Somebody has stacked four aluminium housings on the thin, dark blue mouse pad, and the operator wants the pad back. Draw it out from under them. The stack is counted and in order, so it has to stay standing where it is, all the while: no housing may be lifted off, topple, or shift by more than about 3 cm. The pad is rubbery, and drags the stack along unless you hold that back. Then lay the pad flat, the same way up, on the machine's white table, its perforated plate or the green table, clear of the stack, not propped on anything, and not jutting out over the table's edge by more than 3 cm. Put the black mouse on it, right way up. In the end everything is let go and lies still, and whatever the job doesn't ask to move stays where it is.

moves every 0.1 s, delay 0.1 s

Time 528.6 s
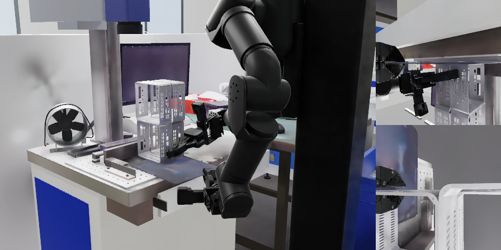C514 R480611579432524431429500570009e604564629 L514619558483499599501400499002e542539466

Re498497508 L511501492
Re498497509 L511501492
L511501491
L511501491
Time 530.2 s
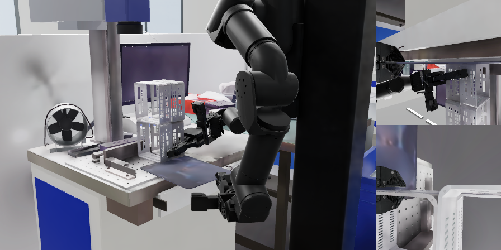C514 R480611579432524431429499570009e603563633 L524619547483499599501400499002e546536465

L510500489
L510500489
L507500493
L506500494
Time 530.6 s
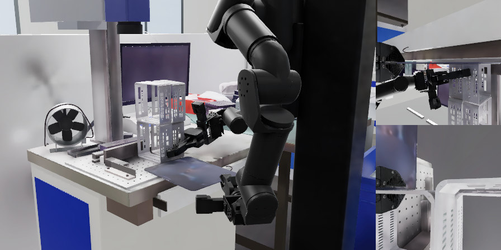C514 R480611579432524431429500570009e603563633 L528619544484499599501400499002e547535464

L506499494
L506499493
Re499498505 L504500494
Re498498506 L504500494
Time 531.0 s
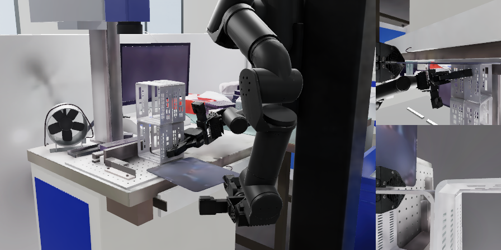C514 R480611579432524431429500570009e603563633 L530619542484499599500400499002e548534464

L505499494
L504499495
L502500497
hold
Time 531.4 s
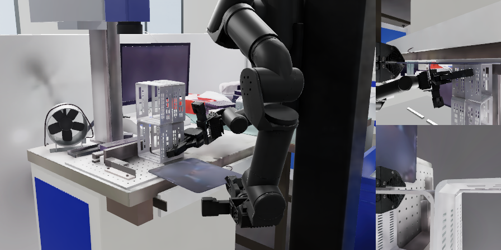C514 R480611579432524431429500570009e603562634 L531619540484500599500400500002e548534464

hold
hold
hold
R505499504500500500508 L505499502500501500499
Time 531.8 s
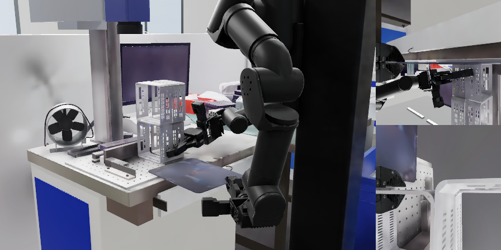C514 R480611579432524431429500570009e603562635 L531619540484499599500400500002e549534464

R510499509500500500508 L510499505
R518500517500500499510 L518498510500503500499
R525500522500499499507 L524497514500505500499
R522500520 L519497511500504500499
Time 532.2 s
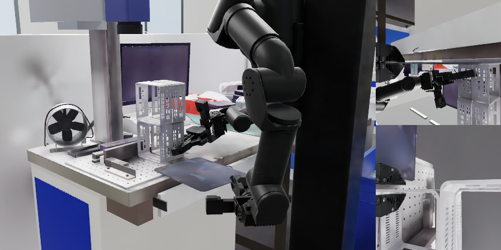C514 R484610584432524431429499570017e607561637 L537619542487500599500400500002e550534464

R521501520 L518497512500502499499
R525499521 L521498516500503500499
R526501525 L523497518501503500499
R526499525500504498507 L520498518501502500499
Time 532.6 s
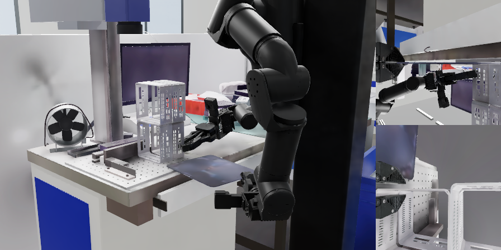C514 R493609594432524431428499570020e615557642 L545618548492501600500400501002e553533465

R526497525499507497507e534489504 L519498520501502500499
R529498524499507496506e535487503 L520498521501503500499
R518500514500505497500 L511498513
R518499515500506497507 L511498513
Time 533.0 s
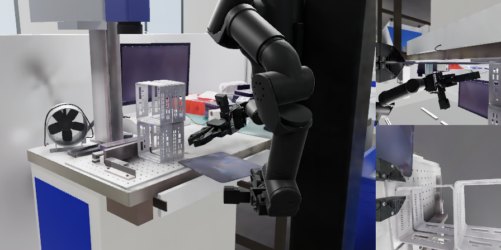C514 R503608604427526436434502575026e627552645 L554618555496500600500400500002e556535468

R522495520499509496506 L516499517500502500499
R528498525499511494505 L520498522
R520498514499507496500 L511498514501501500499
R520498513500507496506 L510498517501501500499
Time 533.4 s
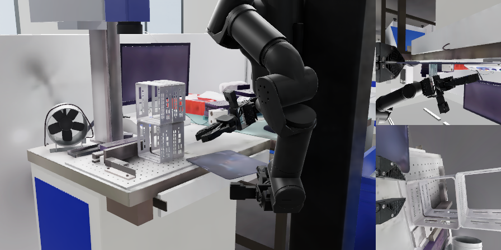C514 R510606612421529446445505583032e637546648 L560618561498500600499400500002e558536470

R523496520500511495506 L512500522500502501499
R528497523499511494500 L515498526e500508507
R528497522499511494508 L506498527e496509506
R528496524499512494506 L500498528
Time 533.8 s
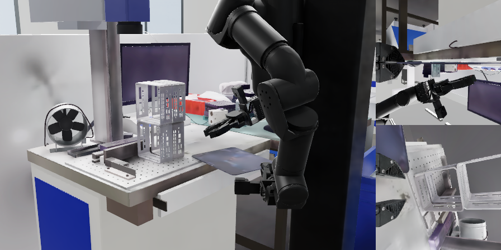C514 R519604622416534458459509591038e646536651 L565618570499500600500400500002e560538473

R528496522499511494500 L494498529
R528497521500511494507e518470506 L490497529
R528496521499511494507e515469506 L486498528501498500499
R528497520499511494505 L484498526
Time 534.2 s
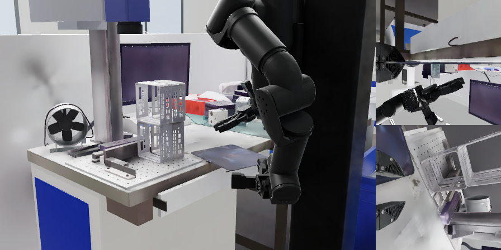C514 R529601633412540474477512596045e653523655 L563618581499501600500400501002e559542476

R529498521499511494508 L485498526501497500499e492511507
R530498520499511494506 L484498525501497500499e491512508
R529500519499511494500 L488499523501498501499
R529500518499511494507 L488499521501497501499
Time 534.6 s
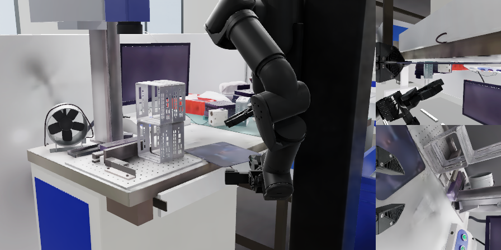C514 R539599643412546489495514599053e654510660 L557618591495500600500400500002e557546479

R530501519499511494506 L488499522500496500499
R530502517499510493505 L489500520500497500499e494510509
R530502517498511493508 L490499520501496500499e492510509
R530502517498511494506 L492501519501496500499
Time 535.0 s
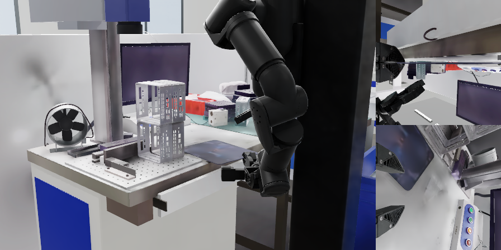C514 R550598653415553505514514598059e650498667 L552618599490500599500400500002e557549484

R530503516499511494505 L494501517500497500499
R531504516499511494507 L493501517500496500499
R532503517498511494506 L492501517500496500499
R531504517499511494500 L493501517500496500499e493510511
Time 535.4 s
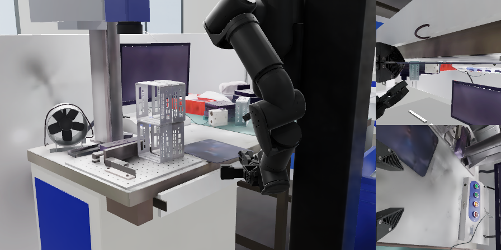C514 R561598662421559518532514594067e645491670 L549619606485500599500400500002e557552488

R530504516499511494507 L493501513500497501499e489510509
R532505516498512494506 L498502511501499501499
R531505516499512494505 L496503508
R531506516499512494507 L497502506
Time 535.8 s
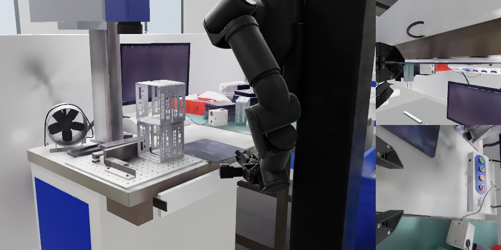C514 R573599671430565531549512586073e642486672 L547620611481500598500400500002e556555492

R531505516498512494506 L497502503
R531505516499511494500 L498503501e487506501
R530505516499511494507 L498501501e485506500
R531506517499512494506
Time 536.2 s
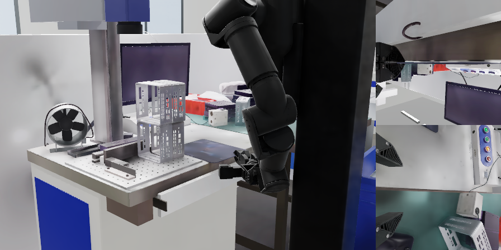C514 R585601679442570542565508576080e641484673 L546620613479500598500400499002e554557494

R530506517499511495500
R527506516499510495506
R522506515499508496500
R517505512499507497500 Le489503499
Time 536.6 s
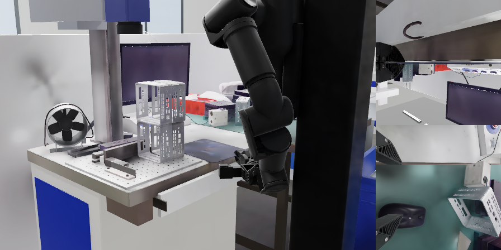C514 R597603687455574549577503564086e640482673 L547620613480499598500400499002e552557493

R514504509500506498500 Le488504500
R511503507500504498500 L502500500
R507503504 L501500500
R504504503500501499500
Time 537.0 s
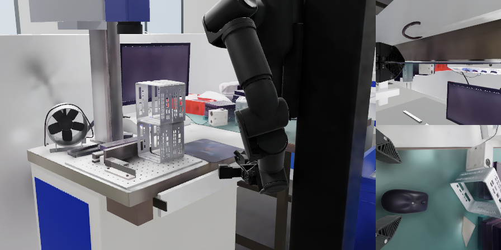C514 R602604691461576553581501558088e640482673 L546620613481499598500400499002e549558493

R505505504
R504505504500502500500 Le490503501
R504505504 Le489503501
R503505503499501499500
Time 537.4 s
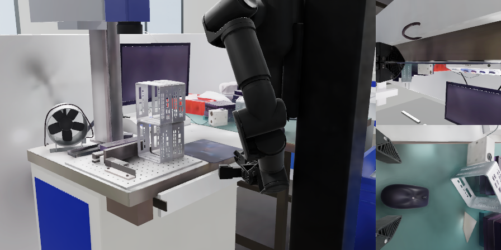C514 R604606693463576554583500556088e641483673 L546620613480499598500400499002e548558493

R504505503499501499500
R501502502
hold
hold
